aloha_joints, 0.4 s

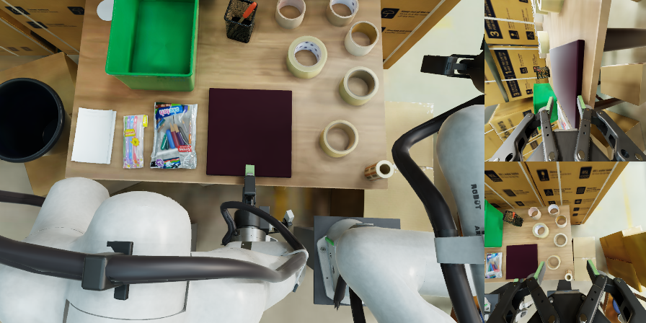R joints -3 -63 -8 -160 -4 126 -4, 349 -368 393, 48 0 -88, -2 -100 -1, 85. L joints -96 23 0 -152 82 111 -82, 183 -20 41, 93 0 -37, -37 0 -93, 53. Camera 70 -4 957, 16 1 -99, 4 -100 0
[-1.680, 0.402, 0.008, -2.644, 1.432, 1.941, -1.434, 0.62, -0.054, -1.092, -0.145, -2.789, -0.063, 2.195, -0.078, 0.99]

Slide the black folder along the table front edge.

[-1.682, 0.399, 0.006, -2.646, 1.428, 1.941, -1.430, 0.66, -0.054, -1.092, -0.145, -2.789, -0.063, 2.195, -0.078, 1.00]
